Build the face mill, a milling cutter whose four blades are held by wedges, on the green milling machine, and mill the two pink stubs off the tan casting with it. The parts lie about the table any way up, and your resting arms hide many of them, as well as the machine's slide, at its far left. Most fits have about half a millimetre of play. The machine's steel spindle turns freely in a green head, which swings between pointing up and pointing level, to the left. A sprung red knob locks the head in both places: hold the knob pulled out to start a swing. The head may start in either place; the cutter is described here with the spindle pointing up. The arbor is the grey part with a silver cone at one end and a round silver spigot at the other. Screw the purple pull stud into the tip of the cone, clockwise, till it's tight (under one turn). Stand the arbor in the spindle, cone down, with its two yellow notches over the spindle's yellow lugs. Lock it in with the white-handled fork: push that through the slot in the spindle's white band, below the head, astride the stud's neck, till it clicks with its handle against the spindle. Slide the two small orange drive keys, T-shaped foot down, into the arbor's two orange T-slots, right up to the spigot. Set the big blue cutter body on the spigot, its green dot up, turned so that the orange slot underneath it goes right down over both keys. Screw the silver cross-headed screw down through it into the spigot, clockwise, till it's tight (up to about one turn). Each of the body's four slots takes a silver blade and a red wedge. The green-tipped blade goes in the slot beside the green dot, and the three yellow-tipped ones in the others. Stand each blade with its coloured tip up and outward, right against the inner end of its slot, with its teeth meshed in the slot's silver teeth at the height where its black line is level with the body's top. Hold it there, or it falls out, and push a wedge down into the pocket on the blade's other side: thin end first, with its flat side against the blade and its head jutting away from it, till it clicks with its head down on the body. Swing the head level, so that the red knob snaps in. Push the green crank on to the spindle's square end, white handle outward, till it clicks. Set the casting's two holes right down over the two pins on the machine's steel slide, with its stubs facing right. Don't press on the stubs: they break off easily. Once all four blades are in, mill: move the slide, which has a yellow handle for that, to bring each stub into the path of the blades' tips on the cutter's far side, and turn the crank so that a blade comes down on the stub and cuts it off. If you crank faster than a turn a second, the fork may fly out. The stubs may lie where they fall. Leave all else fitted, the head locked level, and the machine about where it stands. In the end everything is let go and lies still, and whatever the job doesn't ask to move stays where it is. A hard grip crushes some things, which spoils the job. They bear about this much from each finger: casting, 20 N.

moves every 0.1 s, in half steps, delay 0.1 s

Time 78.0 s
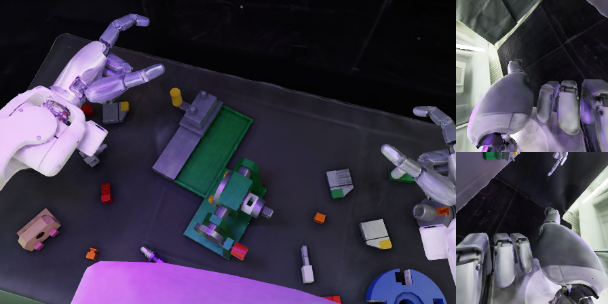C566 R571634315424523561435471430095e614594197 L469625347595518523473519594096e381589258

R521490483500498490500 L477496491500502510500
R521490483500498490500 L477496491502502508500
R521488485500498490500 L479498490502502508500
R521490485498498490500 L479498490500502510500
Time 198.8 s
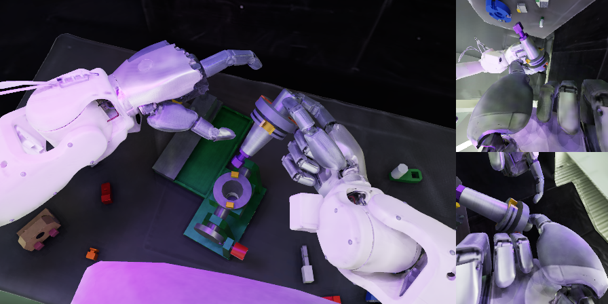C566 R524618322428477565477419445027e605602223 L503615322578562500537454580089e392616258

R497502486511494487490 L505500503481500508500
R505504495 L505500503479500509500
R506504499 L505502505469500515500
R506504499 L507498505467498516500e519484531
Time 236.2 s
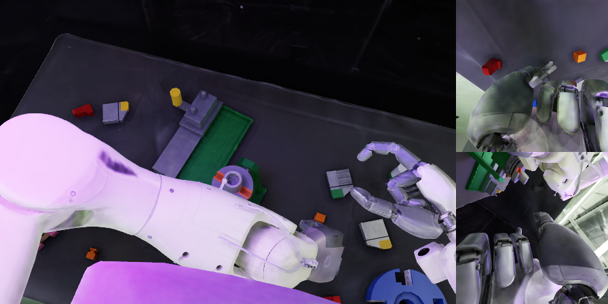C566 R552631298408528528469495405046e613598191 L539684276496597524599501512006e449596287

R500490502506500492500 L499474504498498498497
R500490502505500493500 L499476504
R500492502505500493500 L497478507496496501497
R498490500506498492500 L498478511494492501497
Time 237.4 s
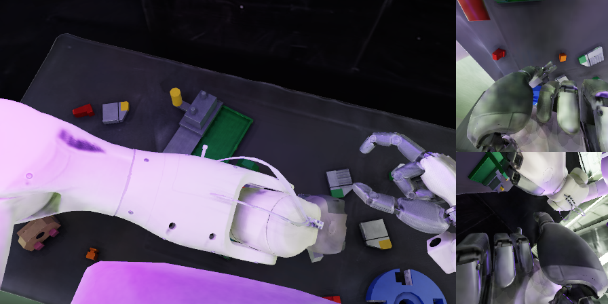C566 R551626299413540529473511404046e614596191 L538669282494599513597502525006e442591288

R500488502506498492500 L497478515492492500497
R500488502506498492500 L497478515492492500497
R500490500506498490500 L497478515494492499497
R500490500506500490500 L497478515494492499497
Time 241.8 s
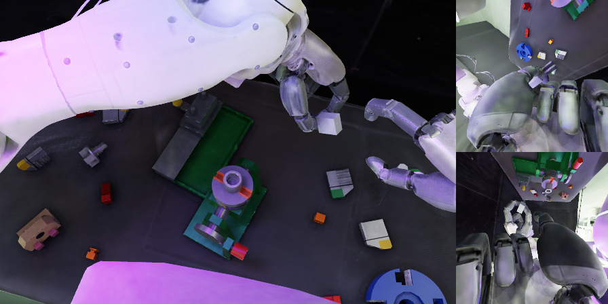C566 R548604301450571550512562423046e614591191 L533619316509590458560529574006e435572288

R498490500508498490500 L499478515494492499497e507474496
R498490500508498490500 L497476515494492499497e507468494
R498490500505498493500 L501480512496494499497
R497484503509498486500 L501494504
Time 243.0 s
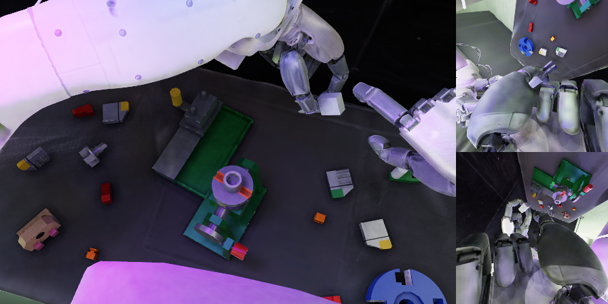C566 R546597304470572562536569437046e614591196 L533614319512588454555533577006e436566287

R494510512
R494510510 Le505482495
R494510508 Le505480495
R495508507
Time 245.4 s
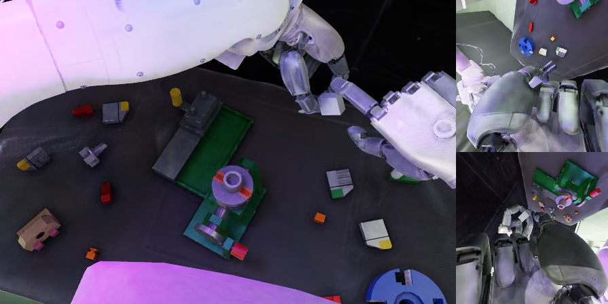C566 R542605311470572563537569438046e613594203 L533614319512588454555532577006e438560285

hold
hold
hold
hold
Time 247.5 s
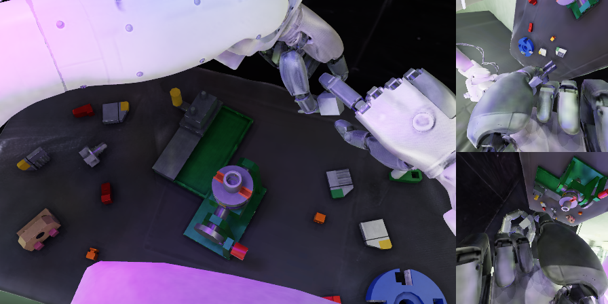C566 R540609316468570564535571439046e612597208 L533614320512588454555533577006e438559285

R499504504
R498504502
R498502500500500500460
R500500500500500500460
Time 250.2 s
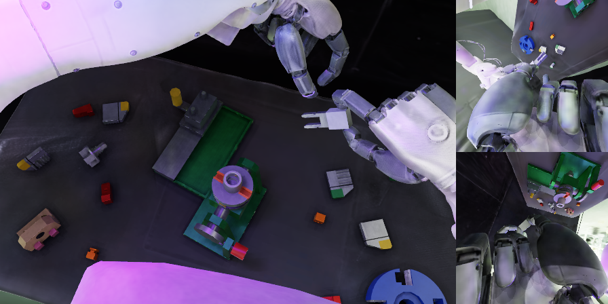C566 R543614312460572557524568431022e613597204 L530607324514588454554532578022e437557284

R513512485489502513490 L478484513501494494500
R510508490492502510490 L483490508499494494500
R508506490495502507490 L484504502501494494500
R508506490495502507490 L483516498501494494500
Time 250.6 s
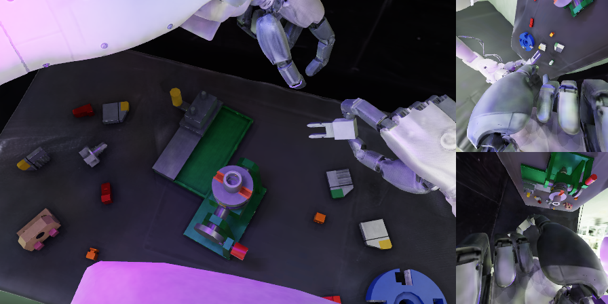C566 R545616310455572553517565426022e613597200 L526605325520587455552530580022e432555283

R508506490494502508490 L481520498501494494500
R506506490494502508490 L481520496500492492500
R508508490494502508490 L479520497500492492500
R508506490494502510490 L479520497499494494500
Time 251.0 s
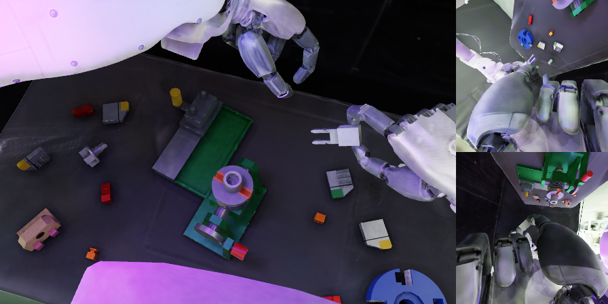C566 R547617308452571550513563423022e613596198 L522609324527586456550526583022e425557282

R508506490494502510490 L481520496499494494500
R506506492497500505490 L487516497501494494500
R506504492497502505490 L485516499501494494500
R506504492494502508490 L483520498501494494500
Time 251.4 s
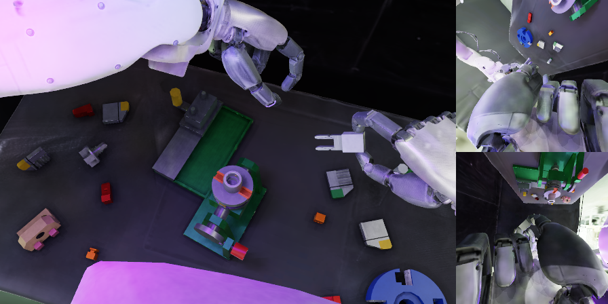C566 R548618306448571549509561421022e614596196 L519612324532585457548524584022e419559282

R508506492494502508490 L481522496499492494500
R508506490495502507490 L483522496499492494500
R508506490495502507490 L483522496501494494500
R508506490494502508490 L481520496501494494500
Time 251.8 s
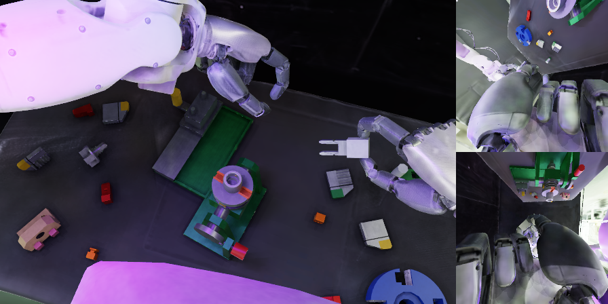C566 R550619304445569546504558418022e614595193 L515617323539583459544522587022e413562280

R508506490494502508490 L481520496500492492500
R508504492495502507490 L485520495501494494500
R508504492495502507490 L485520495499494494500
R508506490495502507490 L483520496499494494500
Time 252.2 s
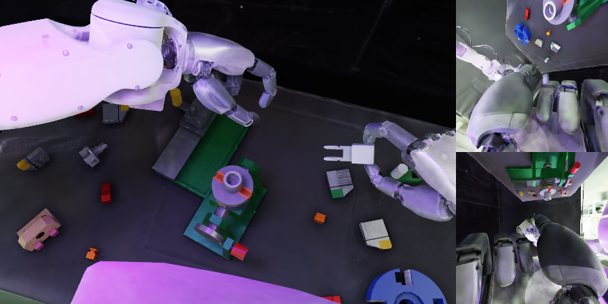C566 R552620302442568544500554416022e614594191 L511621321545581461541520589022e407565279

R508506490495502507490 L481522496501494494500
R508504490494502508490 L483520496501494494500
R508504490494504508490 L482520494499494494500
R508506490495504507490 L482522494500492492500
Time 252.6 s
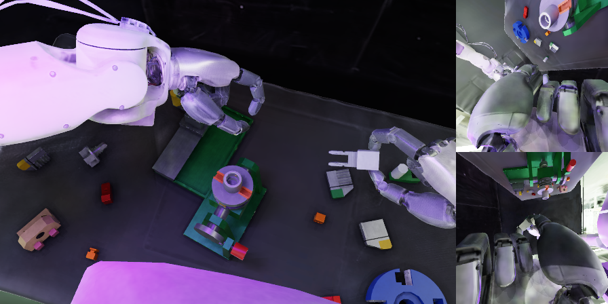C566 R553621300439567543495551414022e614593189 L508626320550578464538518591022e403567277

R508506490495502507490 L482522494500492492500
R506504492495502507490 L485518495499494494500
R508504492495502507490 L485518495499496494500
R508504490494502508490 L485520495501494494500
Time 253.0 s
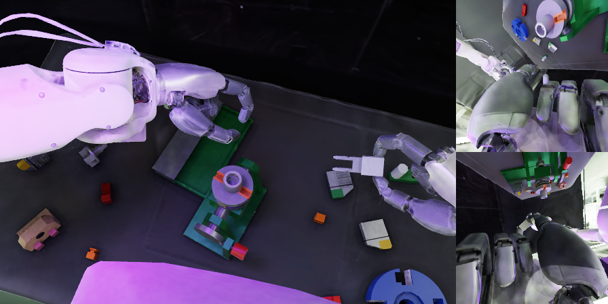C566 R555622298436565541491547412022e614593186 L504630319556576466534516593022e399570275

R508506492494504508490 L483522496501494494500
R508506490495504507490 L482522494501494494500
R508504490495502507490 L482522494500494492500
R508504490494502508490 L483520496498494492500
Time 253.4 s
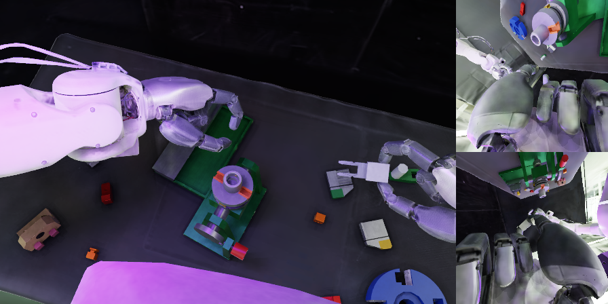C566 R557623296433563540486543411022e614591184 L500635318561573469531514594022e395573272

R510506492494504508490 L482520494499492494500
R508506492495502505490 L484518493501494494500
R506504492495502505490 L485520495501494494500
R506504492495504507490 L485522495499494494500
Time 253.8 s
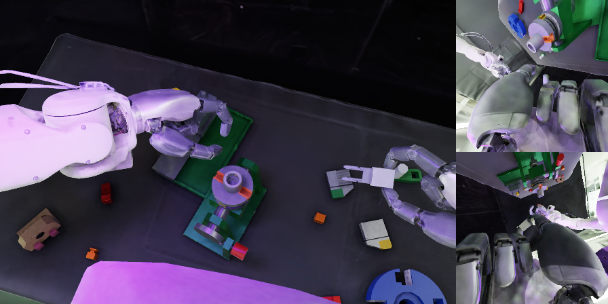C566 R559624294431561539483538409022e614591183 L497639317566570472526513596022e392576270

R508506490495504507490 L482522494499494494500
R508506490494502508490 L482520494501494494500
R508506492494502508490 L482522494500494492500
R508506492495504507490 L482522494500494492500
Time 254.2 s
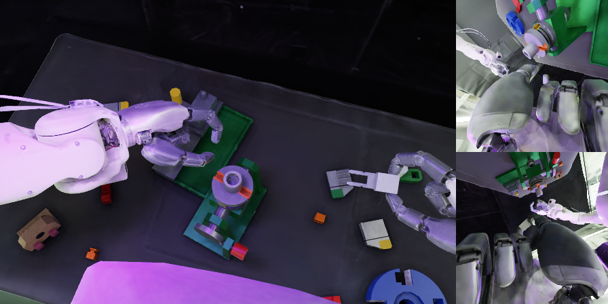C566 R560625293429559538479534408022e614590181 L493644316571566475523512597022e389579268

R506504492495504507490 L482522494501494494500
R506504492495502507490 L487518495499494494500
R506508492495504505490 L487518495499494494500
R507510494495506505490 L486522493501494494500
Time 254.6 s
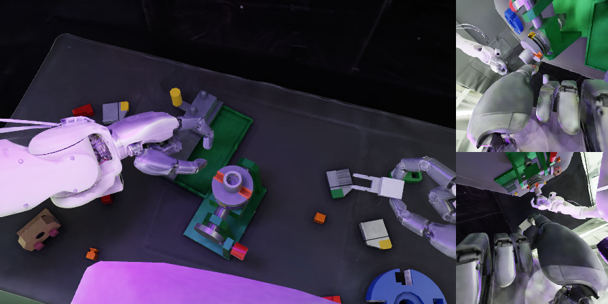C566 R561626291427556538475530408022e613589179 L490648315575563478519511598022e388581266

R507508494495504507490 L486524493501494494500
R507510494495504507490 L484522493501494494500
R507510494495506507490 L484522493501494494500
R507510496495506507490 L486524493498494492500
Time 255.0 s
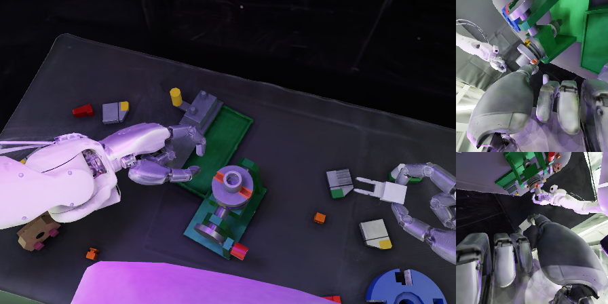C566 R563628290425554538471525408022e613588178 L487653313578559482515510598022e386583265

R507510496495506507490 L486524493498494492500
R507508494495504505490 L487520495501494494500
R507512496495506505490 L497520497501494496500
R505516497495508507490 L509524494
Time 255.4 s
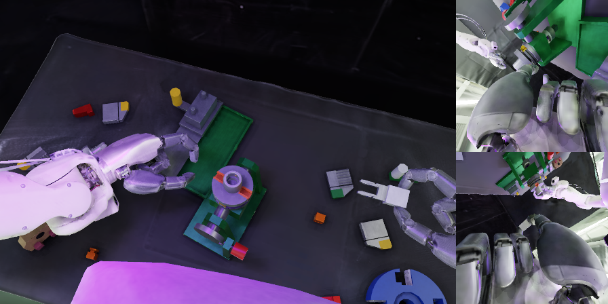C566 R565631289424552540465520408022e613588177 L484658312582555487510509599022e386586265

R505518497495508507490 L515524493499498496500
R508518498495508507490 L513524493499496494500
R510518498495508507490 L513526493
R508518498495508505490 L513526493499498496500
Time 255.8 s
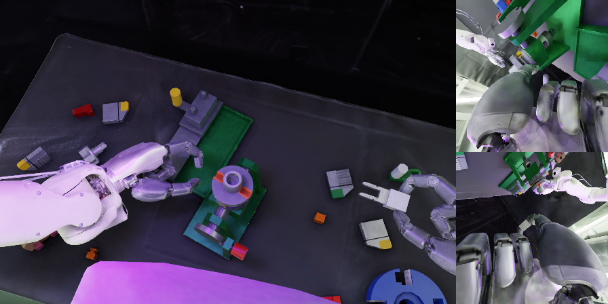C566 R566634288424549543459515410021e613588177 L486663311584553489508509599022e389590267

R506514499495506505490 L509518494
R502518500495506505490 L505506497
R500524500495510505490
R502528500495510507490
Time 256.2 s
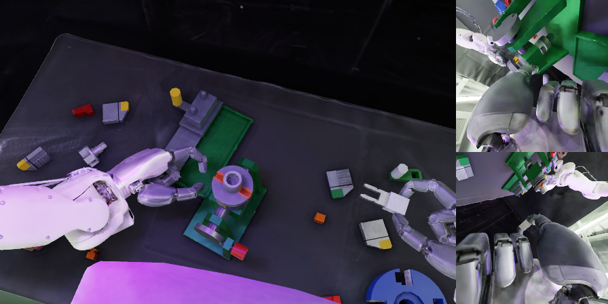C566 R567638288425548545454510412021e613588178 L488666310585551489507509599022e391592269

R502528500495510507490
R500528500495510507490
R500522498495508507490
R494520499497506503490
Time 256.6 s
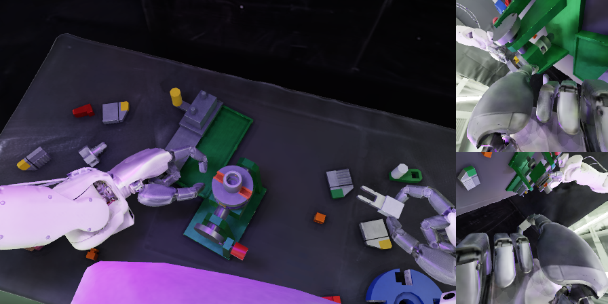C566 R567644288426545549447504415021e613590179 L488666310585551489507509599022e391592269

R488524503498506502490
R486524503
R486524503497504503490
R486524503497506503490
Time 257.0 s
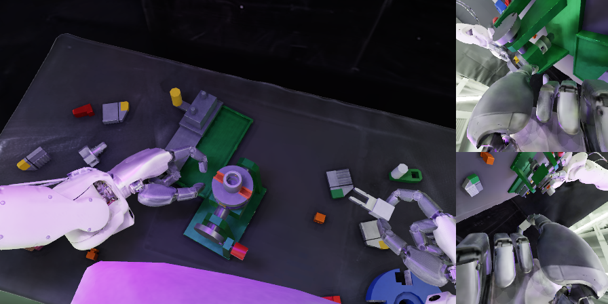C566 R565649288427545551444502417021e613593181 L488666310585551489507509599022e391592269

R486524501
R486524501498504500490
R488520503498504502490
R484518502498502502490
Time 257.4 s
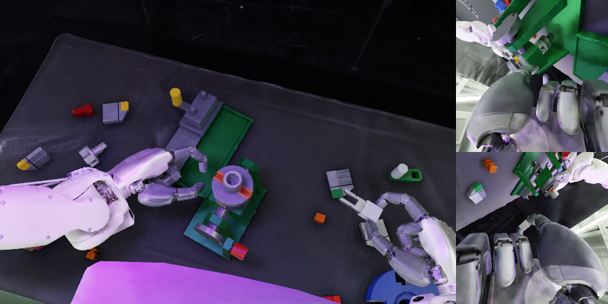C566 R562654289428545553441500419021e613596184 L488666310585551489507509599022e391592269

R480518500
R478518501
R478520503498502500490
R480520502
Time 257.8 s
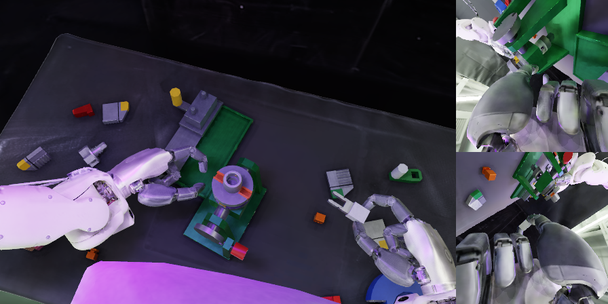C566 R558658289428545553440499420021e613599187 L488666310585551489507509599022e391592269

R480518500
R480518500498500500490
R482516502
R480514502
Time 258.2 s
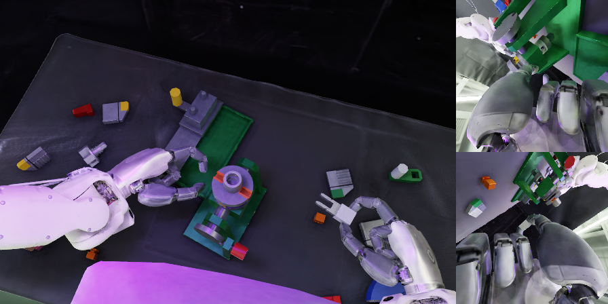C566 R554662290428545553440498420021e612602190 L488666310585551489507509599022e391592269

R478516501
R477516499
R477516499498498500490
R476516501
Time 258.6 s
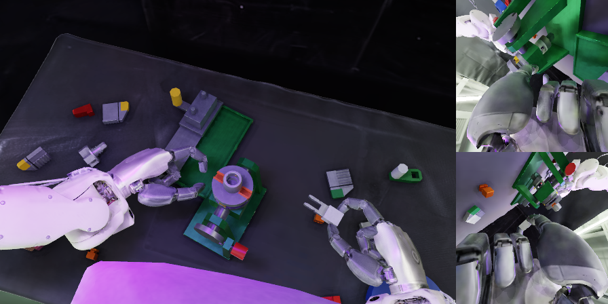C566 R549665290428545553440498420021e612605192 L488666310585551489507509599022e391592269

R476516501
R477516499498498498490
R480514500
R480512500
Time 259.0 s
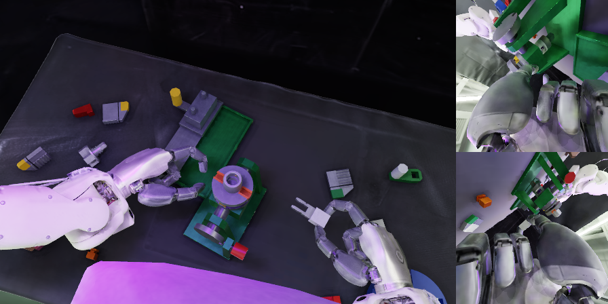C566 R544668290428547551441497419021e610609195 L488666310585551489507509599022e391592269

R477514499500498500490
R477516497500496498490
R477514497e490522500
R477514497502498498490e490524500
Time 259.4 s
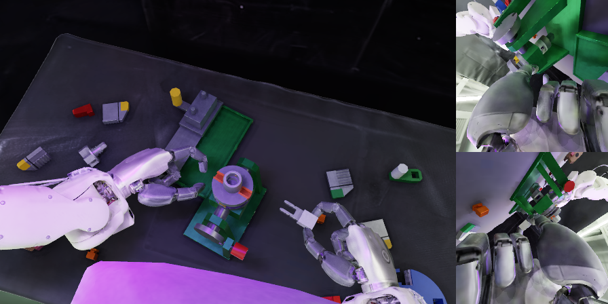C566 R539671290427547550443498418021e609612197 L488666310585551489507509599022e391592269

R475518497500496498490
R477514499
R479512499500498498490
R489508498
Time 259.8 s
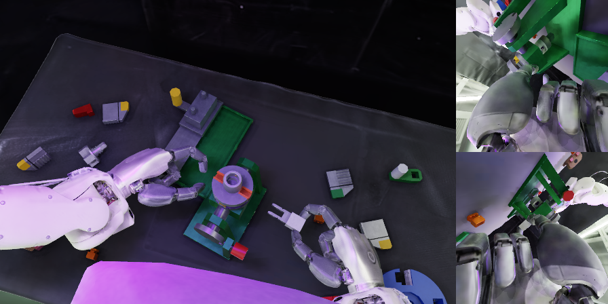C566 R534674289427548548445499417021e607616198 L488666310585551489507509599022e391592269

R490504500
R484506503500498500490
R482506504e491518496
R484504502500498498490e490518494
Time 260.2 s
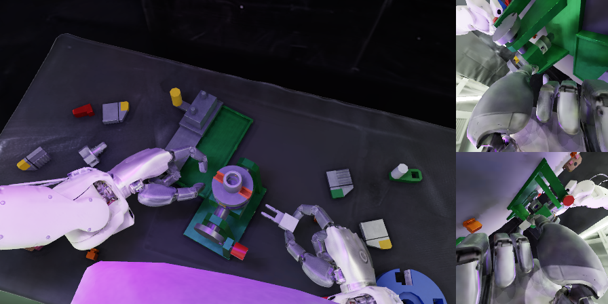C566 R532675289427549547445499416021e606618200 L488666310585551489507509599022e391592269

R486508501
R488504503
R490504500500498500490
R490504502
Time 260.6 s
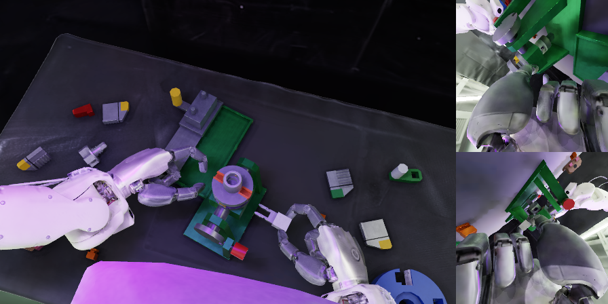C566 R529676290427549547446499416021e605620200 L488666310585551489507509599022e391592269

R490504502
R492504502
R492502502500500498490e494512491
R492502502e494514491
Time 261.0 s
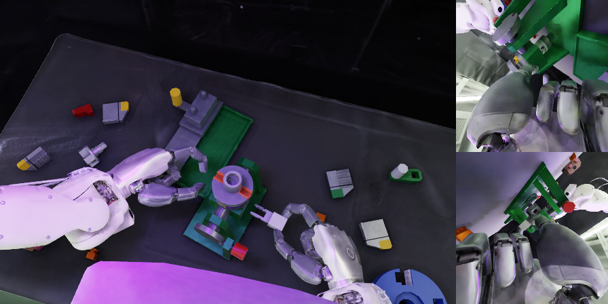C566 R527677290426550546447500415021e604622200 L488666310585551489507509599022e391592269

R493504497
R494502499500498500490
R494502501
R492502502
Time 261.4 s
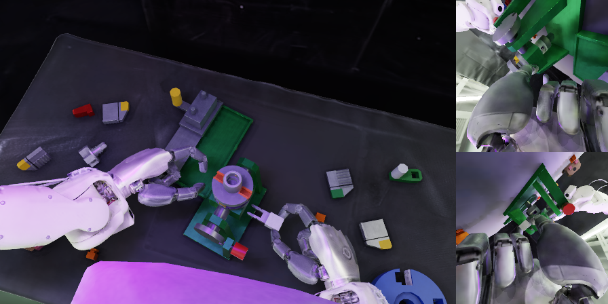C566 R526678290426550546447500415021e603623200 L488666310585551489507509599022e391592269

R492502502
R494502501
R494502501502500498490
R494502501e492512494
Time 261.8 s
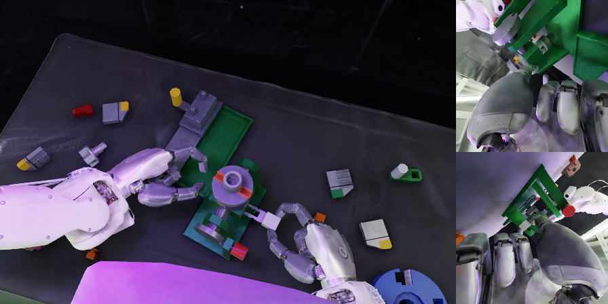C566 R524678291426550545448500415021e602624200 L488666310585551489507509599022e391592269

R496502501e494512491
R498504498
hold
hold
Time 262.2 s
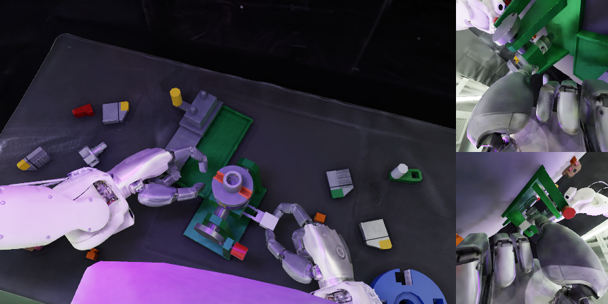C566 R523679291427550546448501415021e601626199 L488666310585551489507509599022e391592269

hold
R496500501498502502490
R494498501499506504490
R494498501501508504490
R492498502501508504490
R494498501500506502490
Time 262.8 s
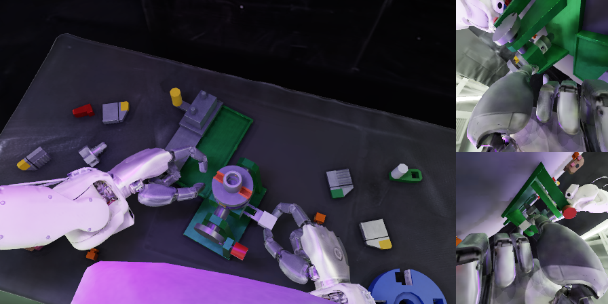C566 R522678291428549549444500417021e600627199 L488666310585551489507509599022e391592269

hold
Re496508491
Re496508491
hold
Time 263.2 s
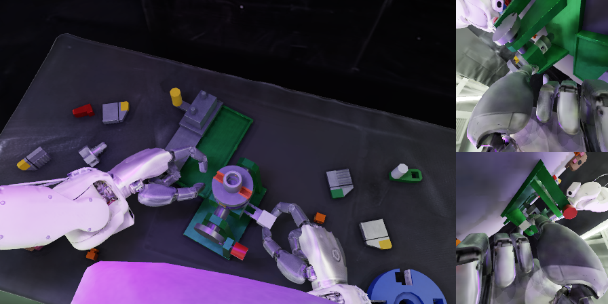C566 R522678291428549550442500418021e599628199 L488666310585551489507509599022e391592269

hold
hold
hold
hold
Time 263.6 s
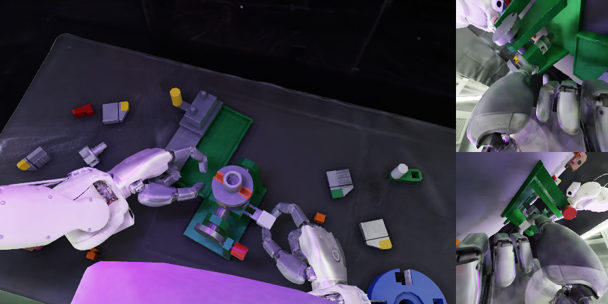C566 R522678291428548550442499418021e599628199 L488666310585551489507509599022e391592269

hold
hold
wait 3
R497500503
R495500503
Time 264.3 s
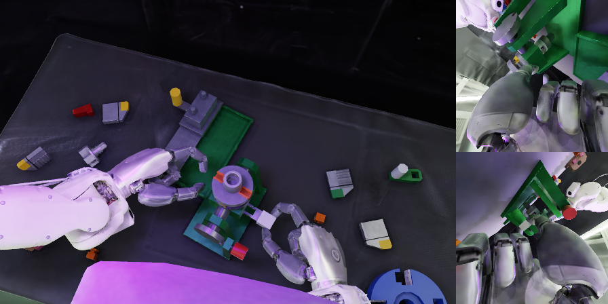C566 R522678291428548550442499418021e599629198 L488666310585551489507509599022e391592269

R497500503
R497500503
R497500505
R497502505e492512490
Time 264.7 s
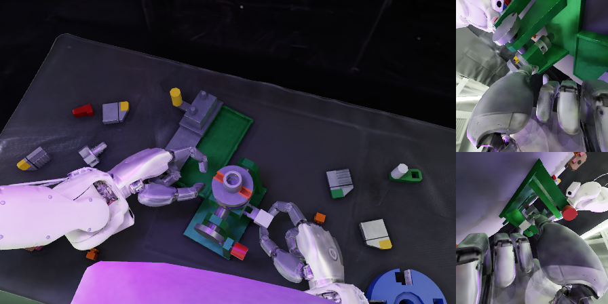C566 R521678292428548550442499418021e599629199 L488666310585551489507509599022e391592269

R495502503e489514488
R500500500
R500500500
hold
